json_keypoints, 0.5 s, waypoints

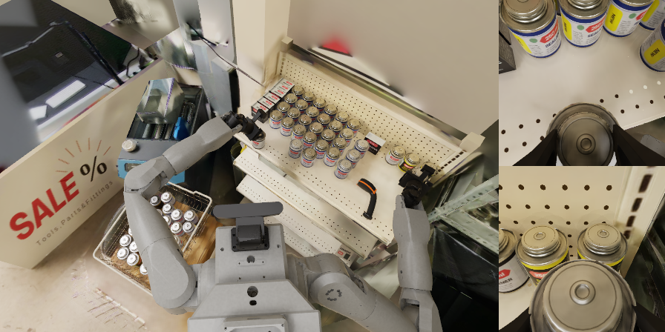R 418 -751 99, 66 -62 -41, -68 -73 0, 62. L 703 -75 108, 27 -55 -79, -87 -49 5, 45. Camera -104 -5 1197, 50 -1 -87, -6 -100 -2
{"right": {"points": [338.1, -675.9, 148.7, 446.0, -720.5, 98.9, 389.7, -780.7, 99.0]}, "left": {"points": [671.3, -8.7, 203.0, 674.9, -91.1, 109.9, 731.5, -59.3, 106.7]}}

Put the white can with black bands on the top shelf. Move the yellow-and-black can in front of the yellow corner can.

{"right": {"points": [336.9, -688.1, 122.2, 430.3, -748.3, 72.4, 401.8, -778.3, 72.4]}, "left": {"points": [692.6, -31.0, 203.1, 717.4, -103.2, 109.9, 734.8, -93.4, 109.1]}}
